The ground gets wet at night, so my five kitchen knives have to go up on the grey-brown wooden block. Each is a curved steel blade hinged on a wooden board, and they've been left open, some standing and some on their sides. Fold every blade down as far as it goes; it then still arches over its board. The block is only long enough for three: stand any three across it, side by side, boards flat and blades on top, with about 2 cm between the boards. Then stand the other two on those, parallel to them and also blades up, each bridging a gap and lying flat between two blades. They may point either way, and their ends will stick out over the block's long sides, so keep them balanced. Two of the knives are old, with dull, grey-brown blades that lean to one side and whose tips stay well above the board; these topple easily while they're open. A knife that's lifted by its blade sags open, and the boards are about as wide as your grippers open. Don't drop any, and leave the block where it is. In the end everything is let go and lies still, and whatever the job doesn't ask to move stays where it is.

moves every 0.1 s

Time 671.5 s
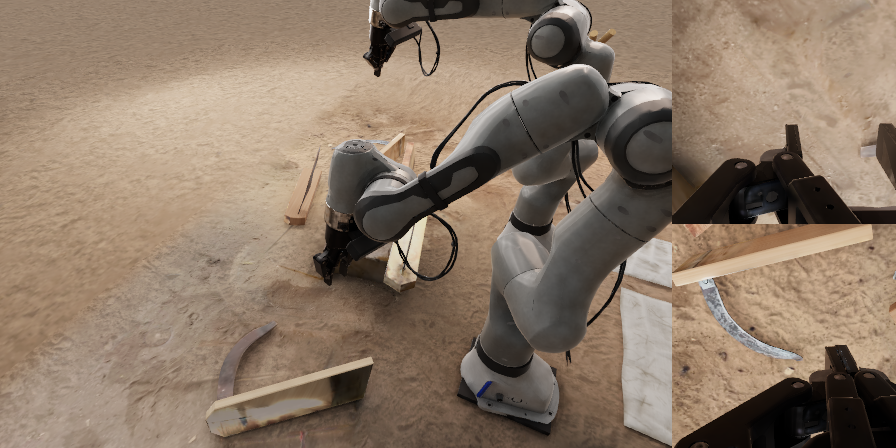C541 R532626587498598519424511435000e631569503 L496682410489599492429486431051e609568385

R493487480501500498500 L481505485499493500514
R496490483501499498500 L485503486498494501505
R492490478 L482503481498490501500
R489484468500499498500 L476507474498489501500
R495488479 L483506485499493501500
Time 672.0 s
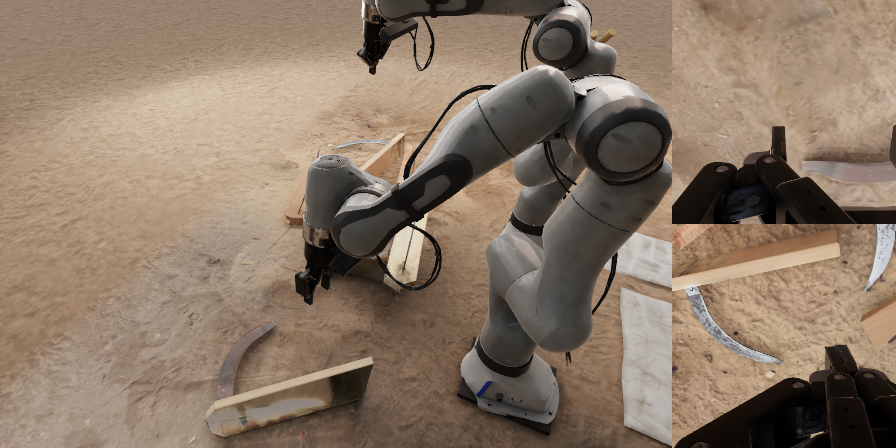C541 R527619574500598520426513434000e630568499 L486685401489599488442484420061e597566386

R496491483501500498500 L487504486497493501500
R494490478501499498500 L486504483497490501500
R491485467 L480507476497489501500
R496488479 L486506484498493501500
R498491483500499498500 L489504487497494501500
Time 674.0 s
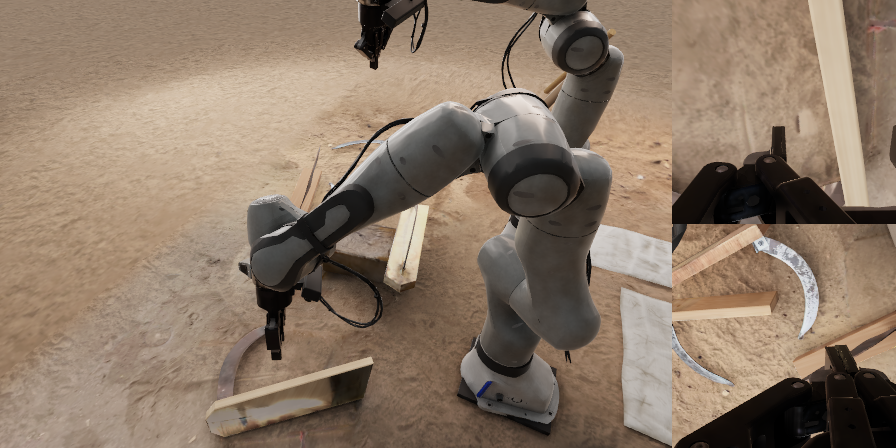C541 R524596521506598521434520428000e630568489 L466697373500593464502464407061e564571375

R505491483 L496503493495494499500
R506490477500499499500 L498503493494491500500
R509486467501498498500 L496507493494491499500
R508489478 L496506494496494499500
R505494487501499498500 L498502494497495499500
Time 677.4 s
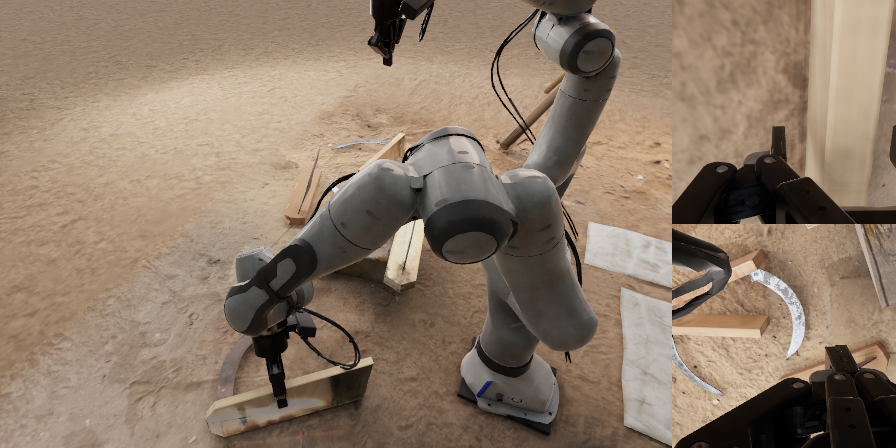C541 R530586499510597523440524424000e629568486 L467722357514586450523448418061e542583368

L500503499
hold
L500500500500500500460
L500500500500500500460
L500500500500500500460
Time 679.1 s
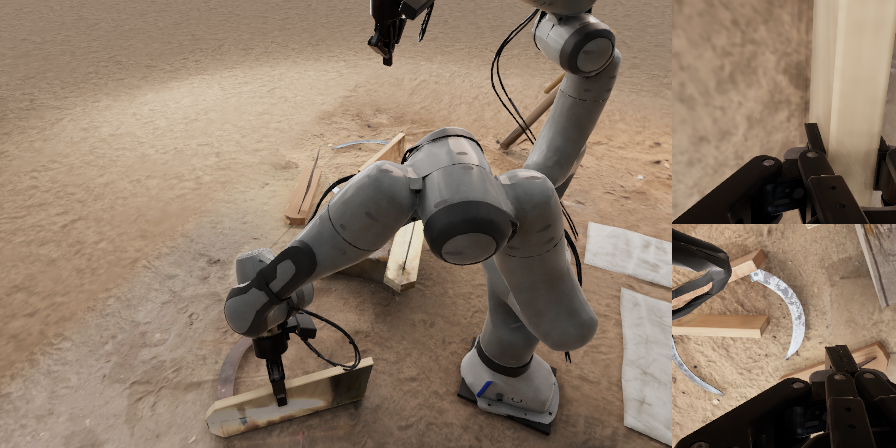C541 R530586499510597523440524424000e629568486 L467722357514586450523448418025e542583368

L500473500
L501465500
L502477501
L502493501
L501502501
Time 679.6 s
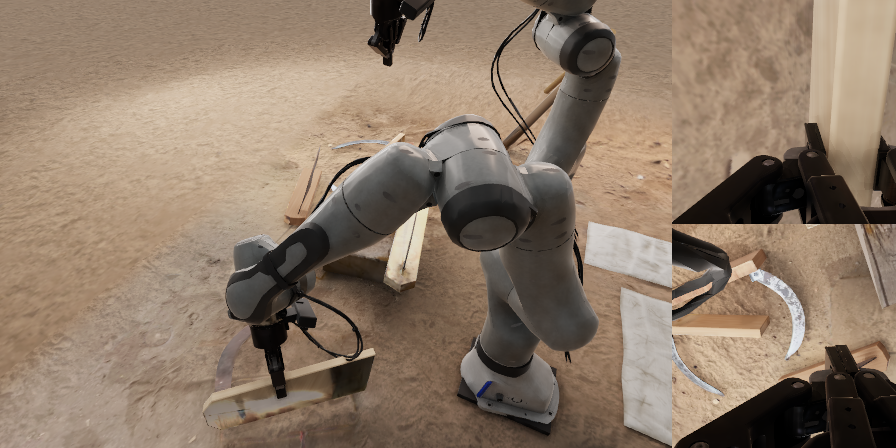C541 R530586499510597523440524424000e629568486 L468714357515586450523448418025e548579369

L498499500
L497495499
L500497500
hold
hold
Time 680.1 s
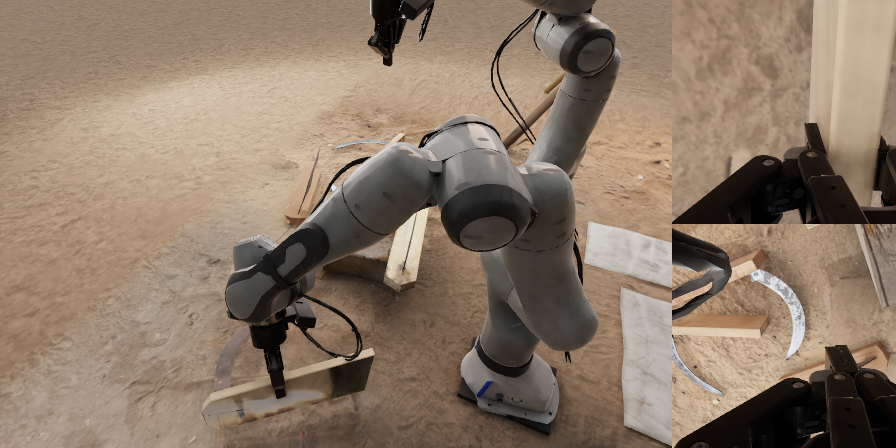C541 R530586499510597523440524424000e629568486 L467713357514586450523448418025e548579369

hold
hold
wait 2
R500500498 L499488505506504502490
R499500495 L499476511513509503490
R499499494500500499500 L501469519516509504490
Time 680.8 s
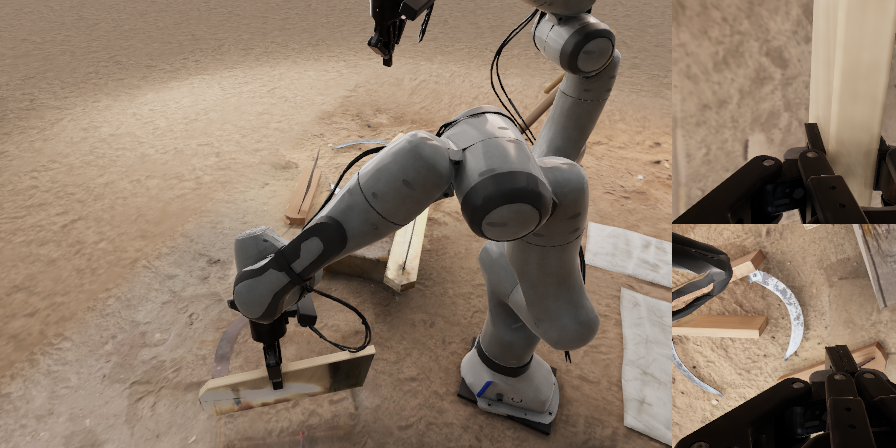C541 R530586498510597523440524424000e629568486 L466708360509590458518457412025e553576370

R499499495 L503475524515507502490
R499499498 L500489522510505501490
R499499497500501499500 L499489521509504501490
R500499496 L500485524511505502490
R499499496 L501483528512505502490
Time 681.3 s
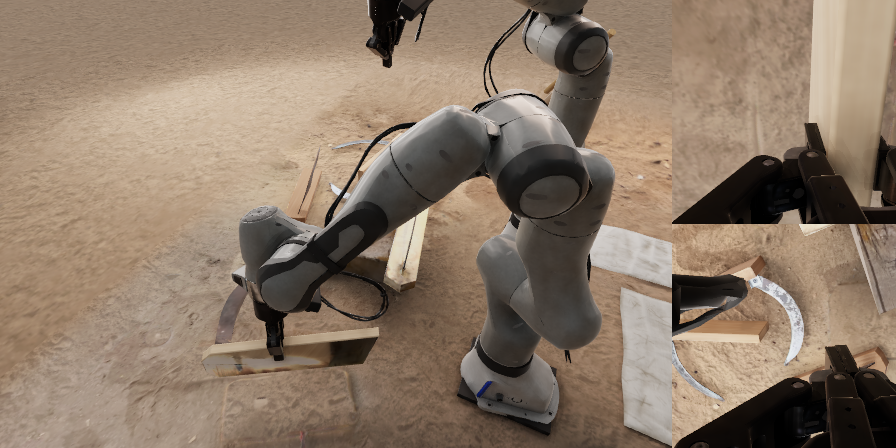C541 R530586496512597523440525424000e625569488 L467697373502598479508479403025e566570374

R499499497500500499500 L504484527510505501490
R500499496 L503487529511505500490
R499500496 L502485531512505501490
R499499497 L504484531511505501490
R500498496501500499500 L506486531510504500490
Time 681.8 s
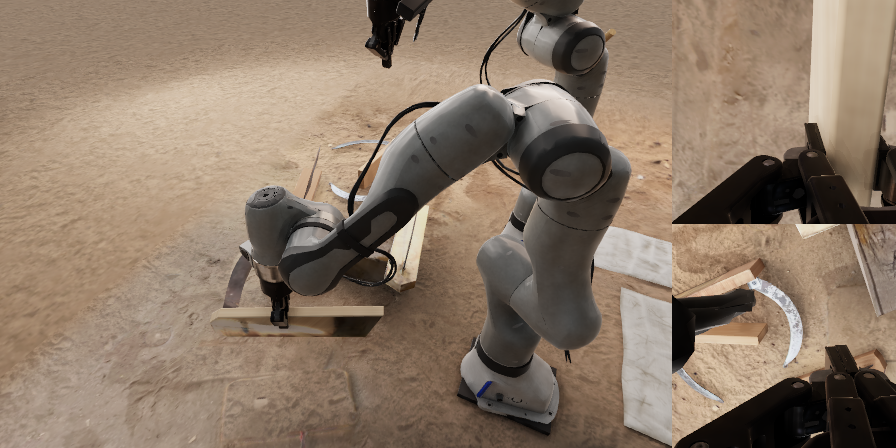C541 R529585494513596523440526424000e623569488 L469689389500600498499498400025e574568379

R499499496 L506486533510504500490
R499500498 L503491518507503500490
R499499498 L505491518507502500490
R500498497 L508491524508503499490
R500499496500500499500 L511487533510504499490
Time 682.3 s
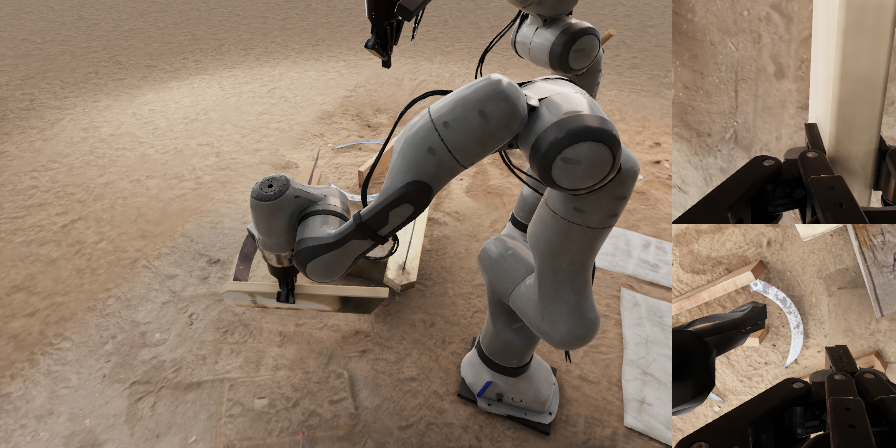C541 R529585492514596524441527424000e621570489 L473684403501599513492514401025e579567382

R500500498 L507491519506502500490
R500500498 L507493516506502500490
R500499496 L510492522508503499490
R501499495 L515487532510503499490
R501499497 L509490518505502500490
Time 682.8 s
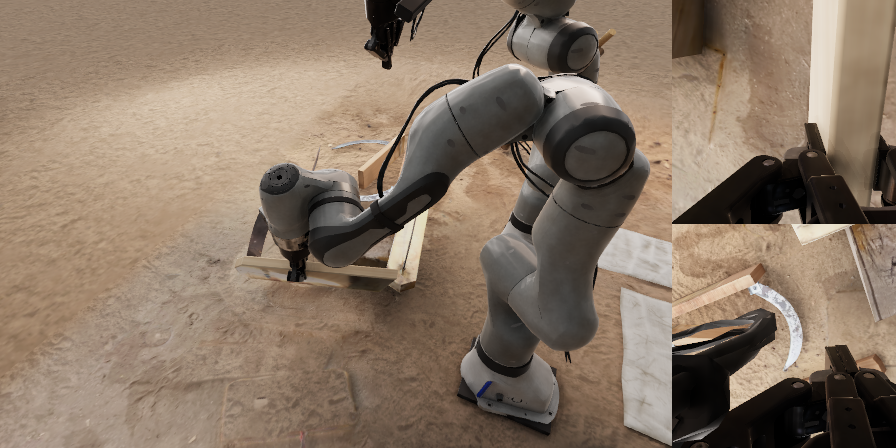C541 R529585490515596524441528424000e619571489 L479679416504596526486526405025e585566384

R500500498 L509493515505502499490
R500500497 L512492521508503498490
R501500495 L516488531510503498490
R501499497 L510492517506501500490
R501499497 L512494514506501499490
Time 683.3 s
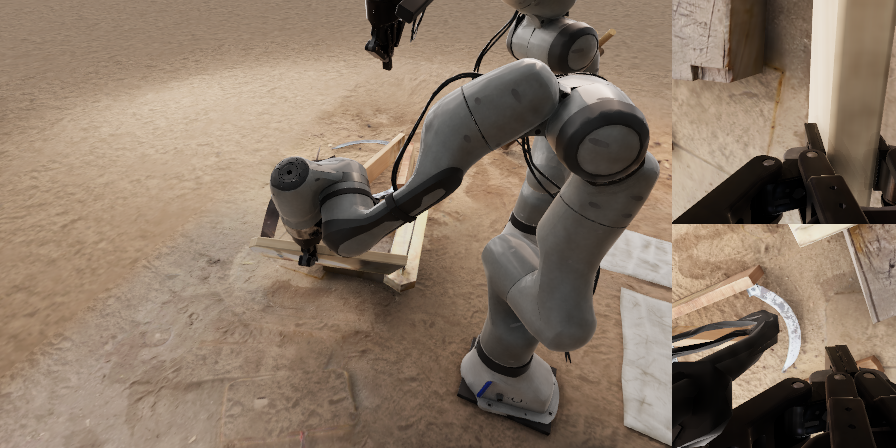C541 R529585489515596523441528424000e619571489 L486675426507593537482538409025e591566386

R500499497 L516493518508503498490
R500500495500500499500 L522489528509504498490
R500500497 L512492516505501499490
R500500497 L512494513505501499490
R501499497 L516493518507502498490
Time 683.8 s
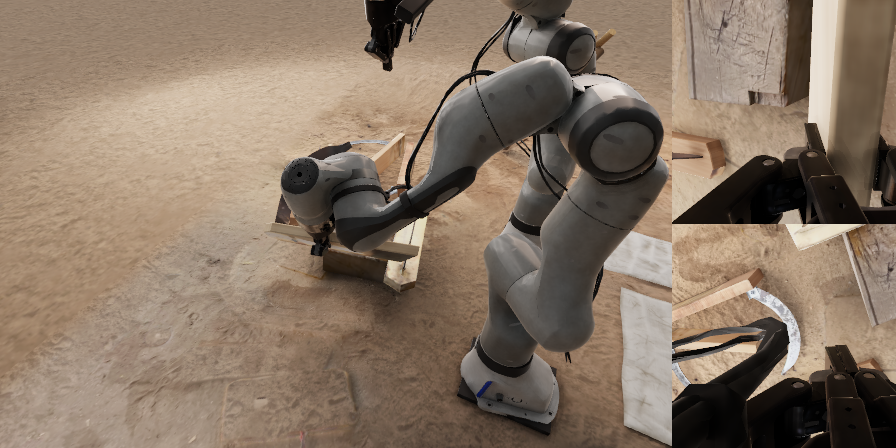C541 R529585487516596523441528425000e617572489 L495671436512587547478549416025e596566386

R501499495 L523490527509503497490
R501499497 L513493515505501499490e508500496
R501499497 L513494512505501498490
R500500497 L519493516507502497490
R500500495 L527491524509503497490
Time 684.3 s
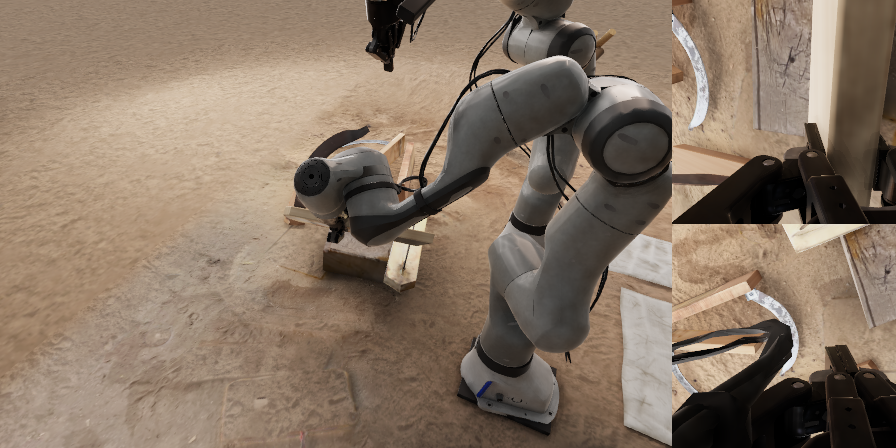C541 R529584485516596523441528425000e617572488 L506667447519580557475560424025e601566385

R500500497 L514494512505501499490
R501499498 L514495511505501498490
R501499497500500499500 L519493516508502497490
R501499495 L527491523509503496490
R500500497 L515495512505501498490
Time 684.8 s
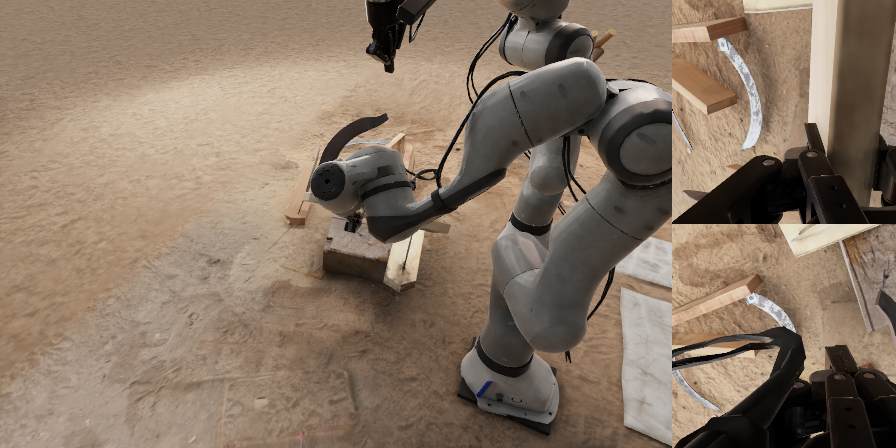C541 R530584484517596524441529425000e615572488 L517664456524572565474569433025e607567385

R500500498 L514494511505501498490
R501499497 L520493515507502496490
R501499495 L530492521509503495490
R501499496 L516495511505501498490
R501500497 L514495509506501498490
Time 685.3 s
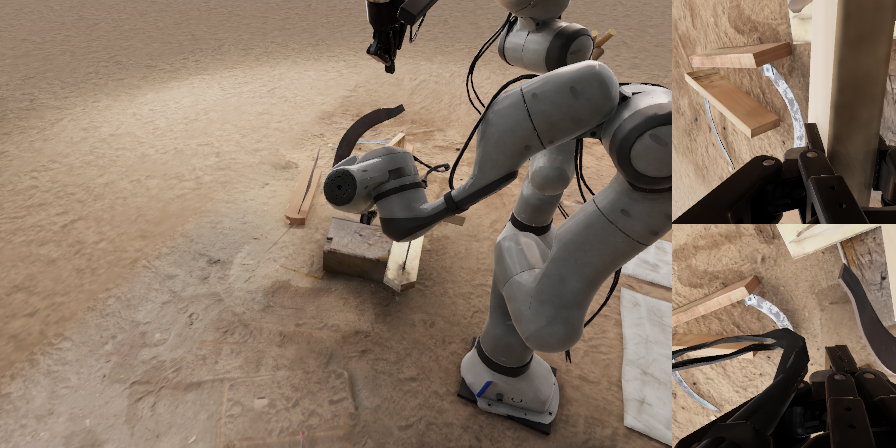C541 R530584482517596524441529425000e615572488 L528661463531564571474577442025e612568383

R501500497500500499500 L521493514508502496490
R501500495 L530492520510503494490
R500500497 L516496511505501497490
R500499498 L515495510506502497490
R501499497 L521493514508503495490
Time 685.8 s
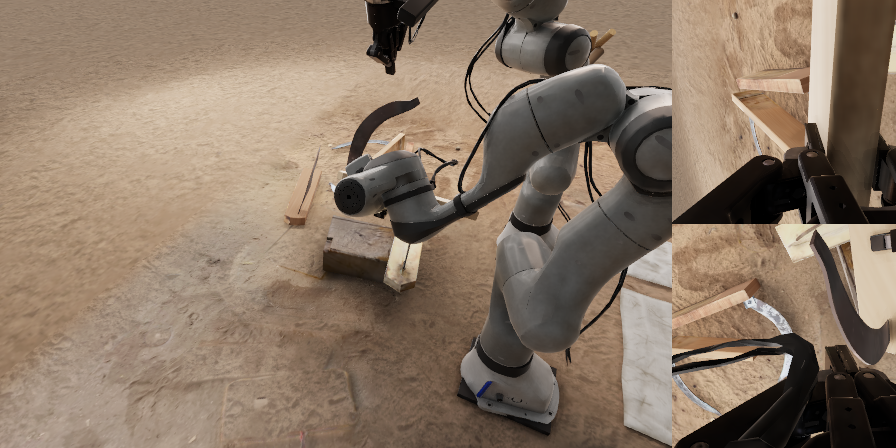C541 R530584481518596524441529425000e614573488 L540658470539551577476586455025e613568382

R502499495 L531493519510504493490
R501500497 L515496511506501497490
R501500497 L513495509507502496490e491497495
R501500496501500499500 L516494510509503494490e485496495
R501500495 L520496512509504492490
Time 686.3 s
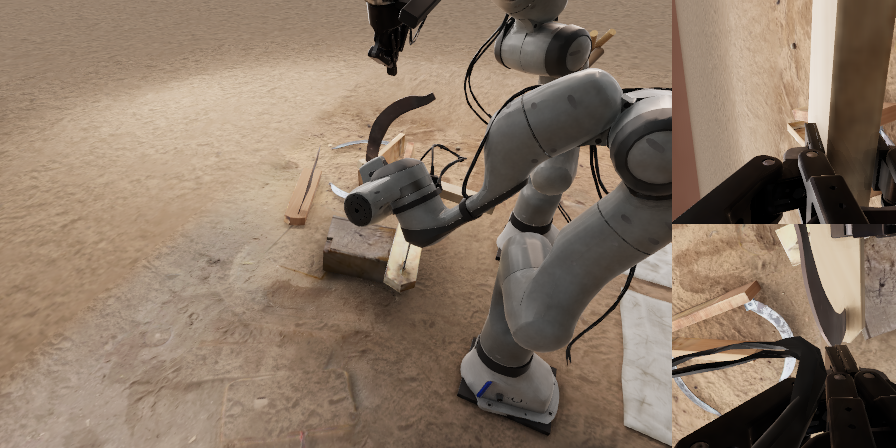C541 R531584479518595524441530425000e614573487 L551655477547537580480593469025e612568379

R500499497 L507499506504501496490
R500499498 L506496505505502496490
R501499497 L508495506507503495490
R501500496 L509498507507503494490
R501499498 L505499505505502495490
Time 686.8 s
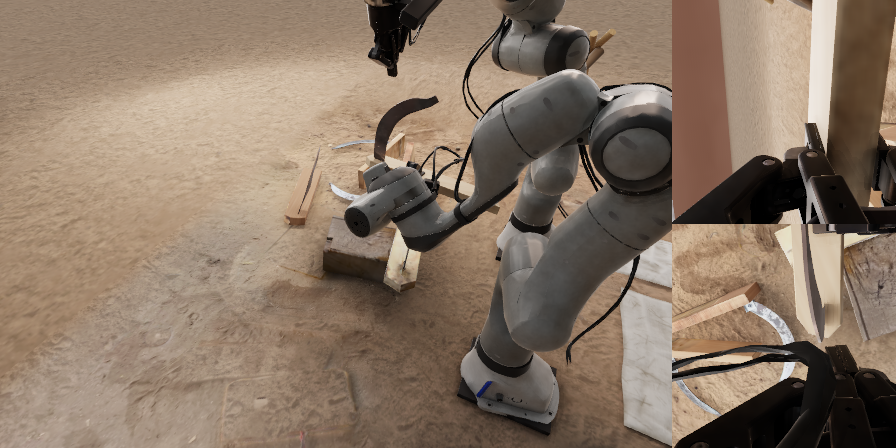C541 R531584477519595525441531425000e612574486 L557655480554524581486597481025e604566380

R501499499 L504496504504502496490
R500500497 L504497503505502495490
R500500496 L503498504507503494490
R501500496 L504498504508503493490
R501499497 L502498504507503494490
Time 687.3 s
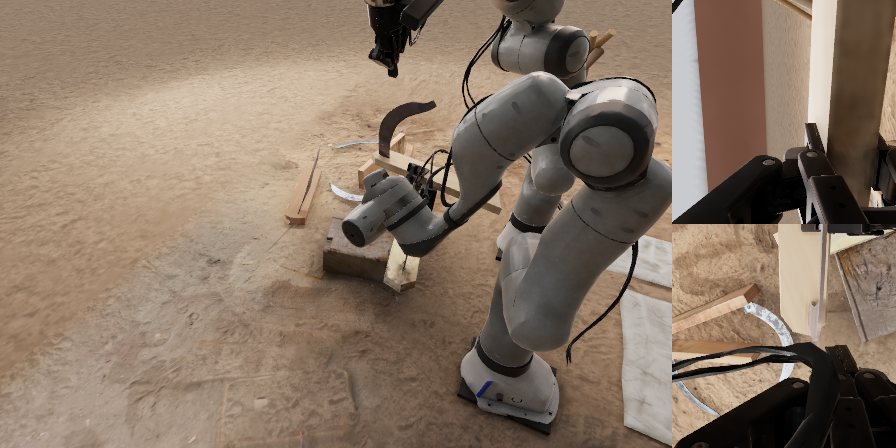C541 R531584476519595525441531425000e612574486 L560654482560510580493600493025e596566382

R501499498e496502499 L501498502503502496490
hold
hold
hold
hold
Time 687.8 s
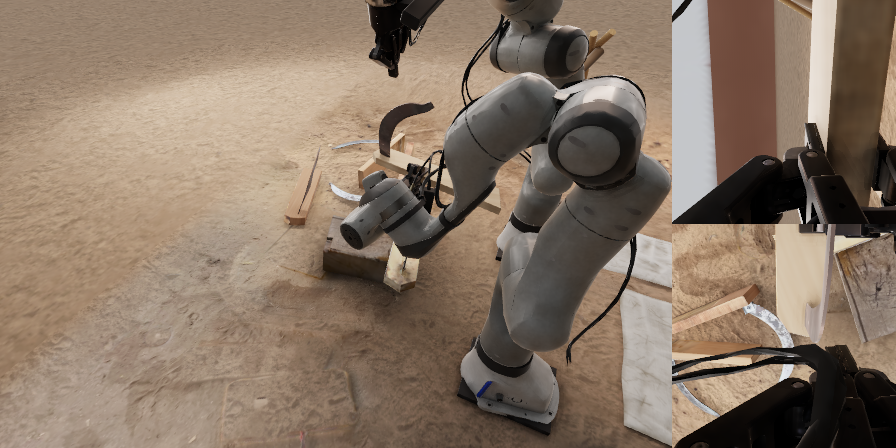C541 R531584476519595525441531425000e612574486 L560653482561507579495600495025e593566383

hold
hold
hold
R506514499500500499500
R512528499
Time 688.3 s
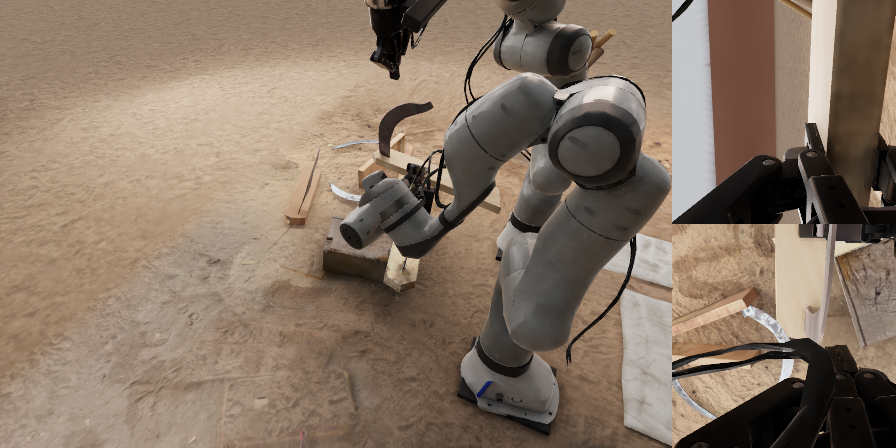C541 R533587475520595524442531425000e615573486 L560653482561507579496600494025e593566383

R512529500
R513526498502500500500
R515527496
R510523500
R514518496
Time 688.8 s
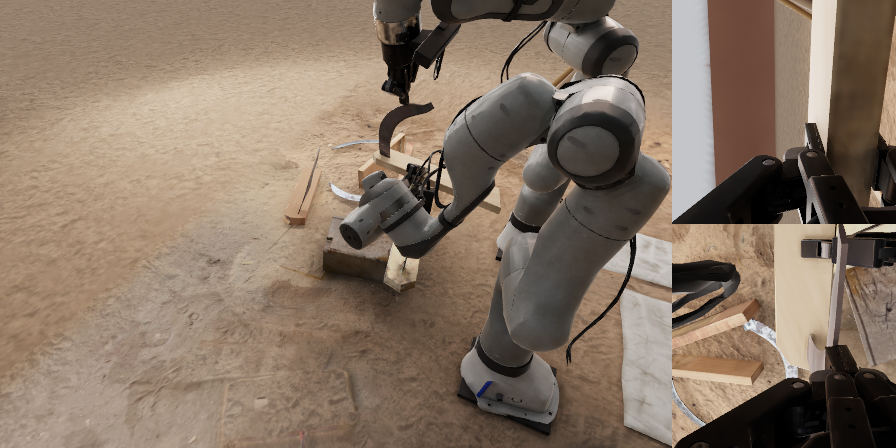C541 R539600474520595526442533425000e636567478 L560654482561507579496600494025e592566383

R522517491
R519516493
R518519495
R519522494
R523526494
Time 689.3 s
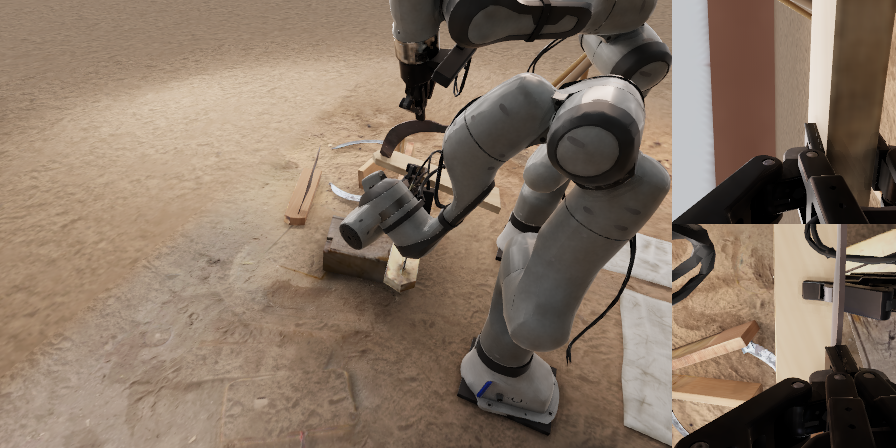C541 R550609470520595525442533425000e649568468 L560654482561507579496600494025e592566383

R524527493
R523528495
R513520499
R508515500
R508514499
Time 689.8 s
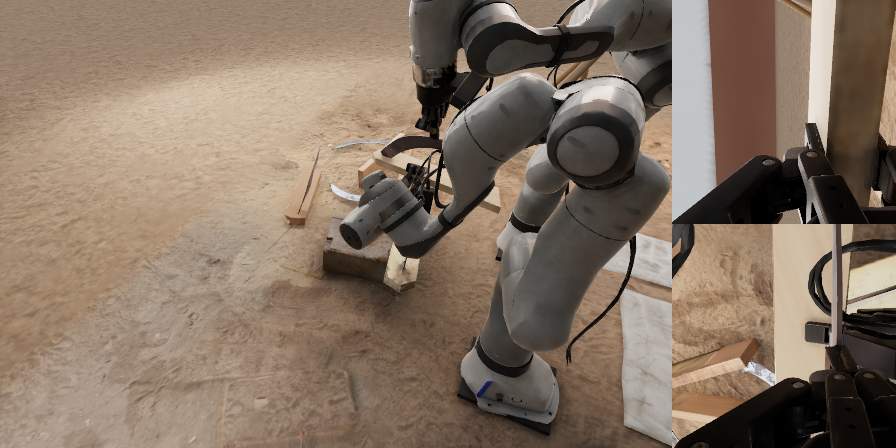C541 R558619468520595526442533425000e661571462 L560653482561507579496600494025e592566383

R511519500
R511519500
R506511501
R503506501 L500497500
R498498498500502499516 L497494502504500503490
